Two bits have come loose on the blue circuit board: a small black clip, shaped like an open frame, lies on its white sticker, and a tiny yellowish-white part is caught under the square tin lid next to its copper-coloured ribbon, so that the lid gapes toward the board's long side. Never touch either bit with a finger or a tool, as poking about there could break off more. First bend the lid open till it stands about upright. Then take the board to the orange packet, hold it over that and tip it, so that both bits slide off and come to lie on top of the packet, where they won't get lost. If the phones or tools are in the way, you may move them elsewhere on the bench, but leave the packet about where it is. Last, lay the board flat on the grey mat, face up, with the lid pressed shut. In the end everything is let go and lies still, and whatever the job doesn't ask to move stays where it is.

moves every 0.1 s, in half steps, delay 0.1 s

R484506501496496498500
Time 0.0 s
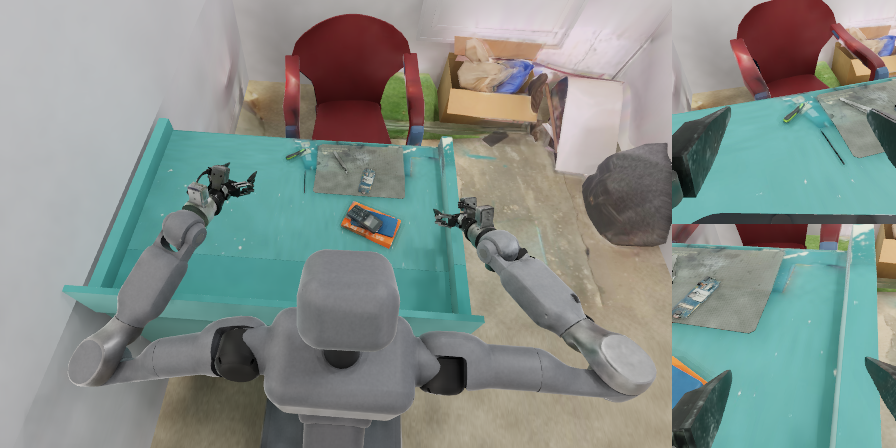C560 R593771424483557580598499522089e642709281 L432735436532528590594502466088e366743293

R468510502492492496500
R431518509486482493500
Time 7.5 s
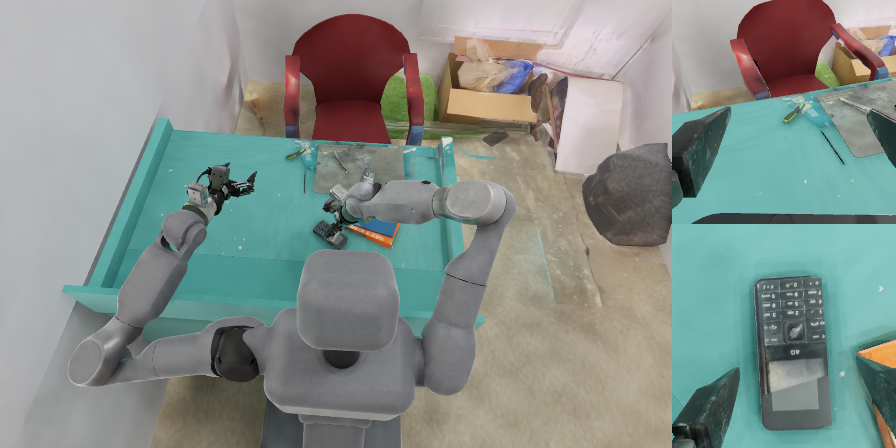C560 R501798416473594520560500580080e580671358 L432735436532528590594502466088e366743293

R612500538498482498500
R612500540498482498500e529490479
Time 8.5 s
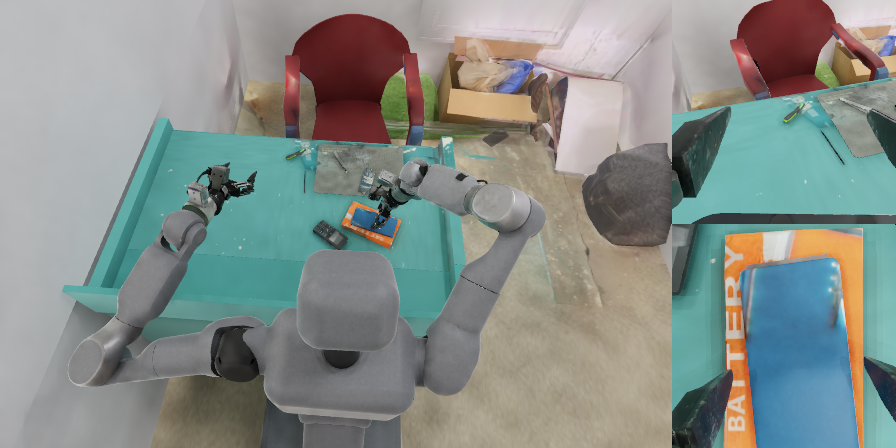C560 R537798427471595511535500594087e591671353 L432735436532528590594502466088e366743293

R504498502
R502496502
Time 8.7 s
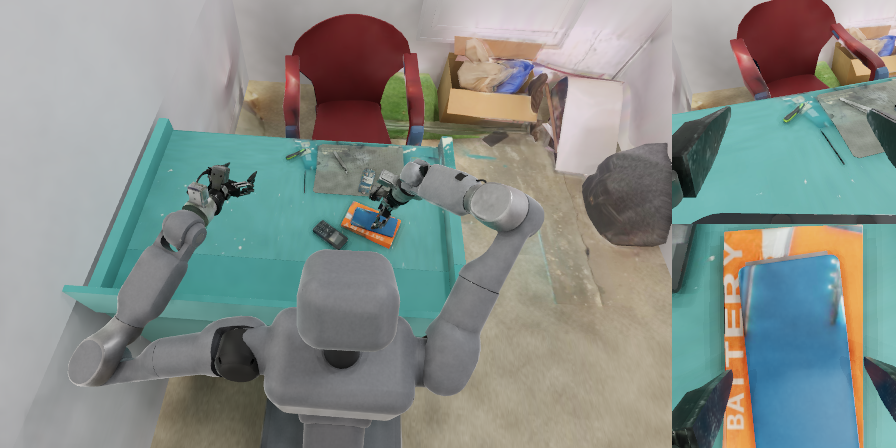C560 R537798427471595511535500594087e590671353 L432735436532528590594502466088e366743293

hold
hold
hold
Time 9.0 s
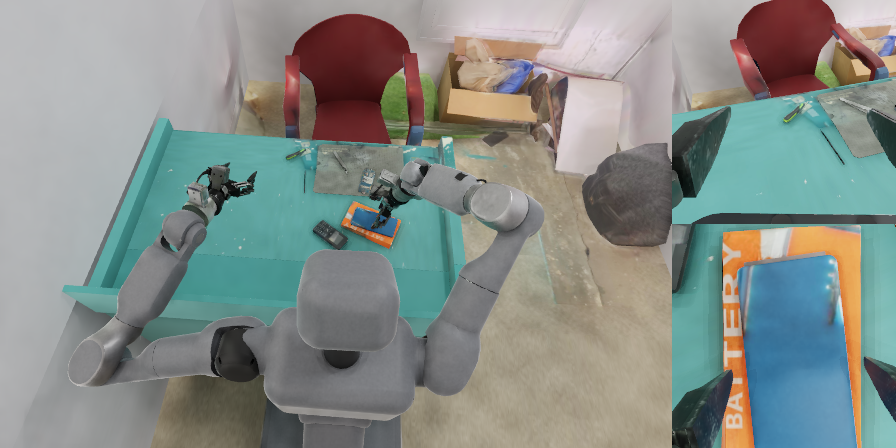C560 R537798427471595511535500594087e590670353 L432735436532528590594502466088e366743293

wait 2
R500510500
R498520502
R498524500
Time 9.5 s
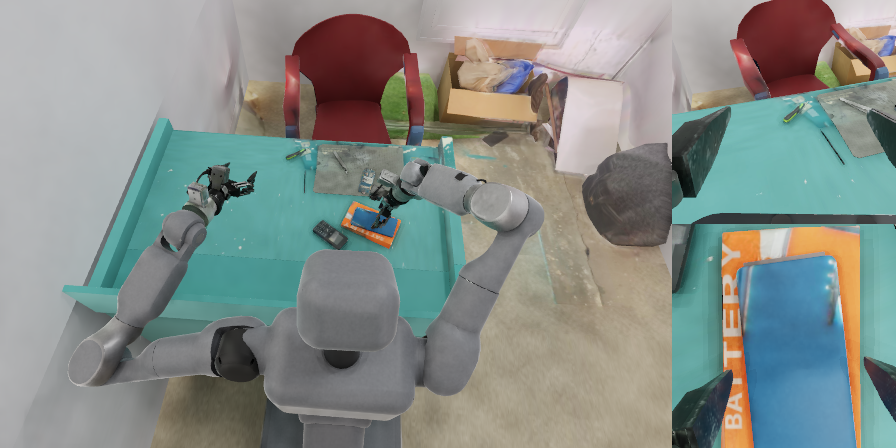C560 R537799428471595511535499594087e590671354 L432735436532528590594502466088e366743293

R498520500
R498518500
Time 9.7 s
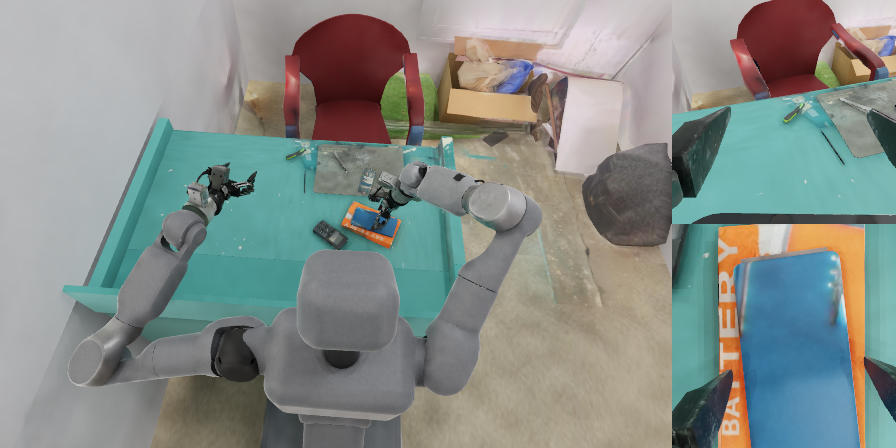C560 R537801428471595511535500594087e590672355 L432735436532528590594502466088e366743293

R498516502
R500516500
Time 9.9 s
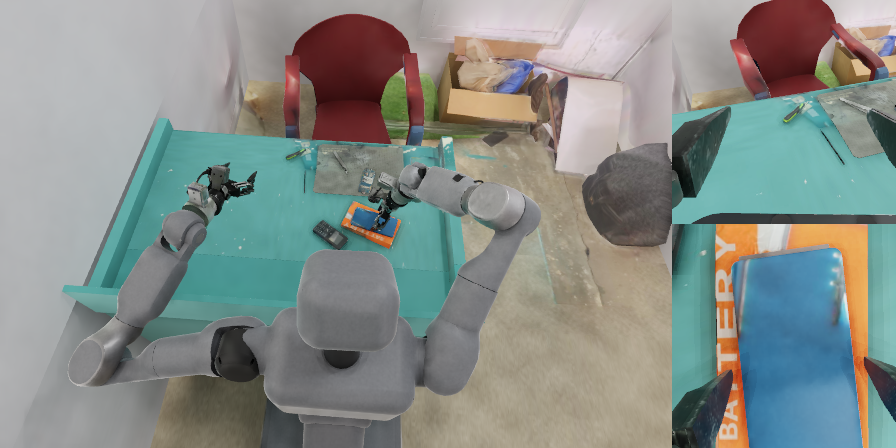C560 R537802428471595511535500594087e590673355 L432735436532528590594502466088e366743293

R500514502
R500510500500500500477
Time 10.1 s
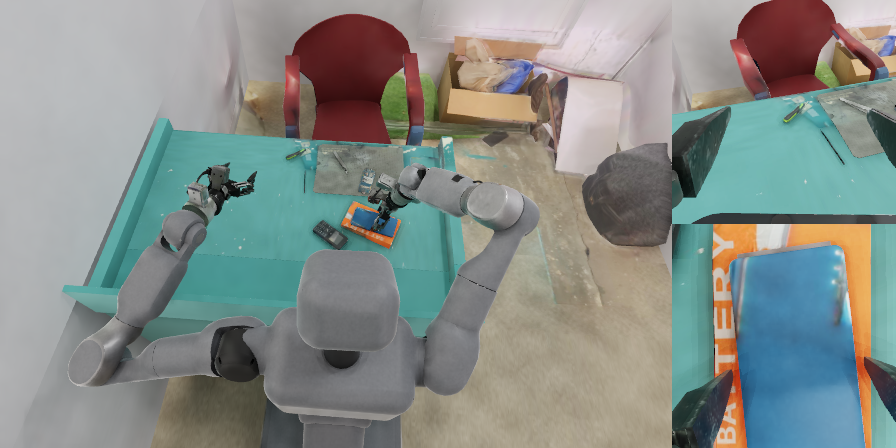C560 R537803428471595511535500594087e590673356 L432735436532528590594502466088e366743293

R500506500500500500477
R500502500500500500482
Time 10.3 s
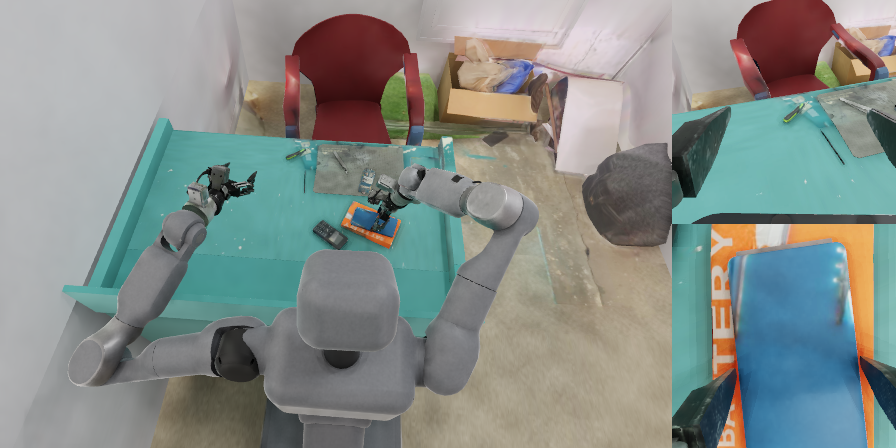C560 R537804428471595511535500594081e590674356 L432735436532528590594502466088e366743293

R500502500500498500485
R500502500500498500485
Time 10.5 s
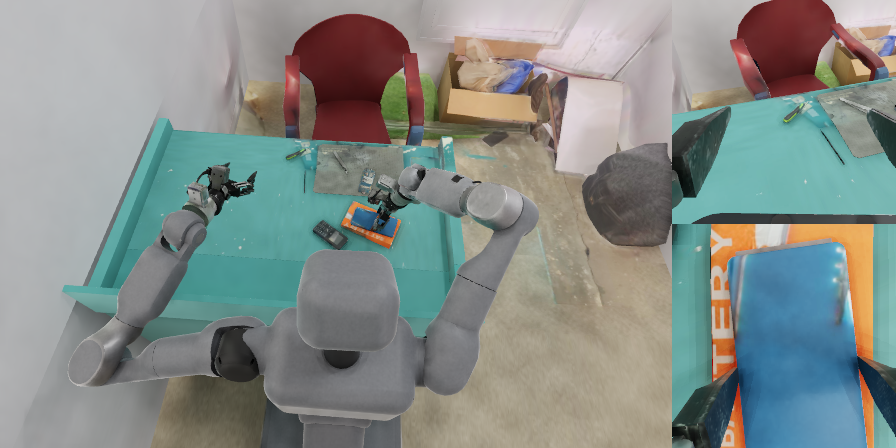C560 R537804428471595511535500594080e590674356 L432735436532528590594502466088e366743293

R500502500500500500485
hold
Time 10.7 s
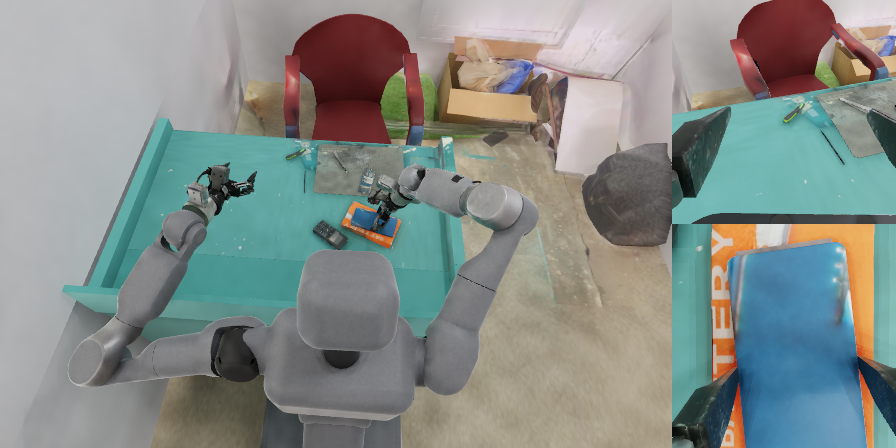C560 R537804428471595511535500594080e590674356 L432735436532528590594502466088e366743293

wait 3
R500496500
R500490500
R508478498500506500490
R514468497500512500490
R534474494500528500490
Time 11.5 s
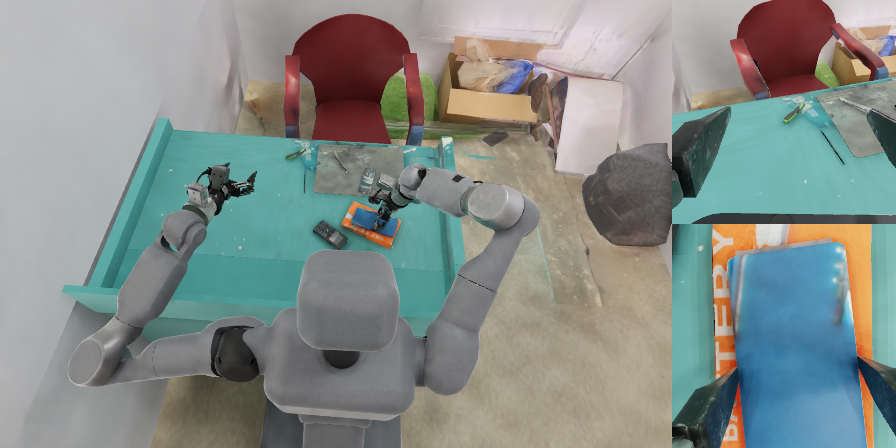C560 R538802427472595511537500593080e591673355 L432735436532528590594502466088e366743293

R551486488500542500490
R561496481500550500490
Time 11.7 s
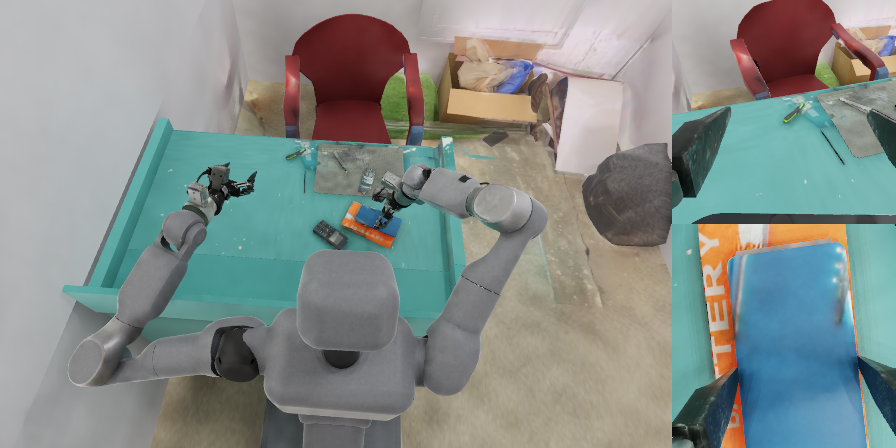C560 R542801427474595515548500587080e593671352 L432735436532528590594502466088e366743293

R561496479500550502490
R559496477500548502490e516472463
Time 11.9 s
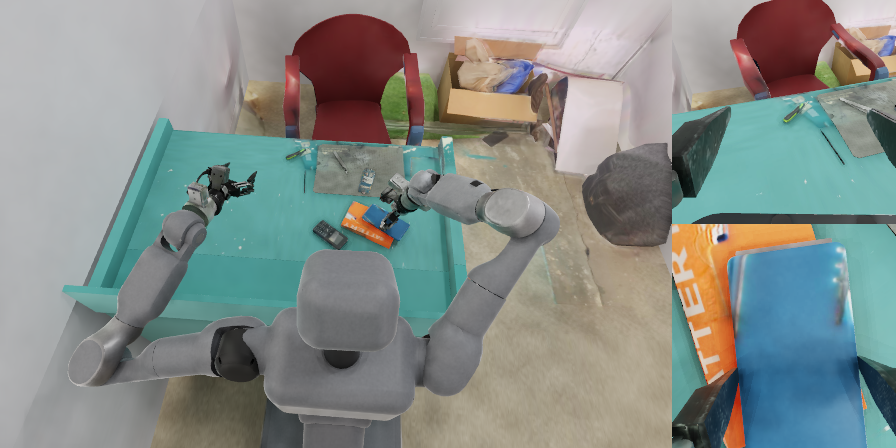C560 R548801426477595520564499577080e598670348 L432735436532528590594502466088e366743293

R561496479500548500490e504466466
R565496479500548498490
